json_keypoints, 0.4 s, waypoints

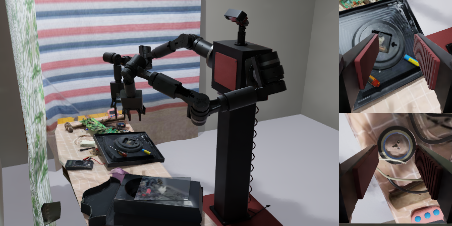R 492 -428 68, -1 0 -100, 94 -34 -1, 43. L 518 35 227, -22 -61 -76, -94 35 0, 42. Camera 936 1676 867, -32 -88 -34, -94 34 0
{"right": {"points": [492.9, -428.5, 187.8, 461.9, -417.2, 68.2, 521.3, -438.9, 67.5]}, "left": {"points": [544.6, 108.4, 318.7, 489.2, 46.2, 227.0, 547.0, 24.8, 227.3]}}

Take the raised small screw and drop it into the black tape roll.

{"right": {"points": [492.5, -428.4, 193.5, 460.8, -416.9, 73.8, 522.3, -439.1, 73.2]}, "left": {"points": [544.3, 108.4, 318.6, 487.5, 46.7, 226.8, 548.1, 24.3, 227.1]}}
